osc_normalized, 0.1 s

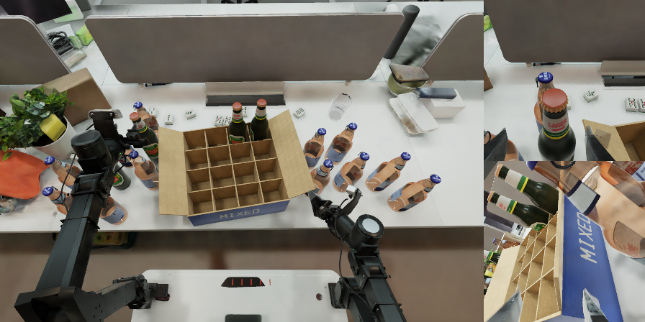R 272 -219 167, 84 49 -24, 10 -57 -82, 48. L 440 348 292, 94 1 -35, 2 -100 0, 55. Camera -8 2 896, 48 0 -87, 0 -100 0

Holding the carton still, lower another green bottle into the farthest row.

[0.000, 0.000, 0.000, 0.000, 0.000, 0.000, -0.09, 0.000, 0.000, 0.000, 0.000, 0.000, 0.000, -0.28]
